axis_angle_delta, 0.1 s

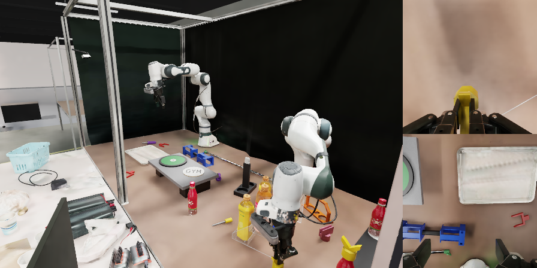R 502 -445 448, -15 -4 -99, 4 -100 3, 87. L 696 860 114, 0 0 -100, -23 -97 0, 14. Camera 1284 1222 755, -56 -78 -28, -82 58 0

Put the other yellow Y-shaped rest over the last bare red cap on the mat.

right gripper: 8.7
left position: -0.4 -0.2 0.3; rotation: -0.33 0.86 0.39 0.3; gripper: 0.0
